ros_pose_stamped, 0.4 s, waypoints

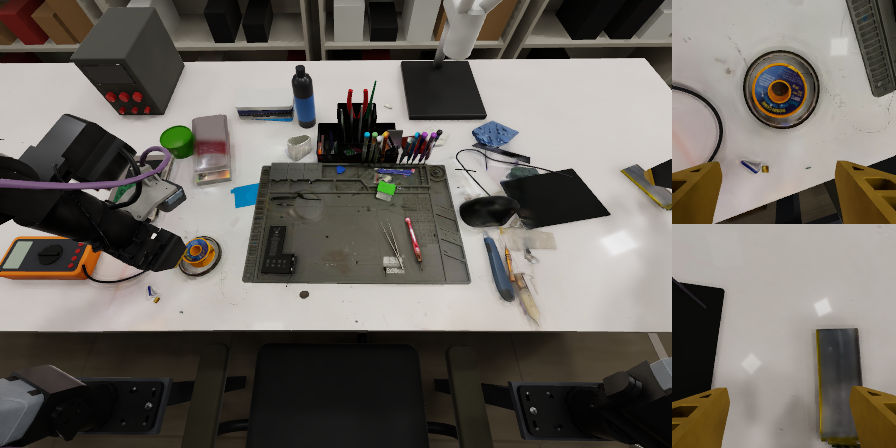R 426 -670 88, 50 15 -85, 35 -93 5, 69. L 239 303 117, 15 -6 -99, -42 -91 -1, 63. Camera 61 -3 542, 46 2 -89, 1 -100 -1
right_pose: {position: {x: 0.4263, y: -0.6698, z: 0.0884}, orientation: {x: -0.946, y: -0.179, z: -0.270, w: 0.026}}
right_gripper: {position: 0.0690}
left_pose: {position: {x: 0.2393, y: 0.3033, z: 0.1168}, orientation: {x: 0.974, y: -0.213, z: 0.079, w: 0.014}}
left_gripper: {position: 0.0627}

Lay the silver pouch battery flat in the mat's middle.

right_pose: {position: {x: 0.4379, y: -0.7263, z: 0.0751}, orientation: {x: -0.940, y: -0.189, z: -0.277, w: 0.066}}
right_gripper: {position: 0.0698}
left_pose: {position: {x: 0.2392, y: 0.3033, z: 0.1168}, orientation: {x: 0.974, y: -0.213, z: 0.079, w: 0.014}}
left_gripper: {position: 0.0626}
